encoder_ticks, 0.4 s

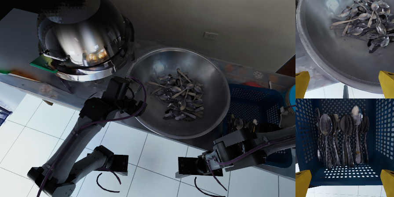R joints -75 83 83 -83 -15 -60, 107 -472 209, 28 -4 -96, -24 -97 -3, 92. L joints -29 58 64 -56 1 1, 235 96 246, 56 -33 -76, -51 -86 0, 93. Camera -102 12 909, 46 3 -89, 4 -100 -1
1196,2994,2995,1099,1878,1363,92,1721,2703,2774,1415,2059,2060,93

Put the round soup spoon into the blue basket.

1189,2981,3016,1077,1867,1345,93,1721,2703,2774,1415,2059,2060,93
